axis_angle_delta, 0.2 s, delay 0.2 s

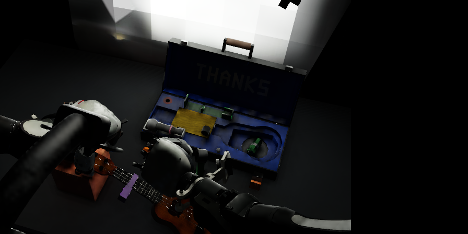R 335 -42 151, 18 30 -94, 25 91 34, 33, tips -48 -101 66, -48 -42 71, -30 -74 2, -42 -74 -12, -52 -71 -29. L 314 127 139, -10 -8 -99, 98 -18 -8, 56, tips 8 -110 80, 9 -28 81, 18 -73 14, 36 -72 6, 55 -70 -2. Camera -148 -204 938, 60 20 -77, 31 -95 0

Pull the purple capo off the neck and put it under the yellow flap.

right position: -3.9 4.1 -0.9; rotation: 0.02 0.63 0.78 5.8; gripper: 3.8; thumb: 0.0 0.1 0.0; index: 0.0 -0.1 0.0
left rotation: 0.49 -0.74 0.46 0.1; gripper: 5.4; thumb: 0.0 0.0 0.0
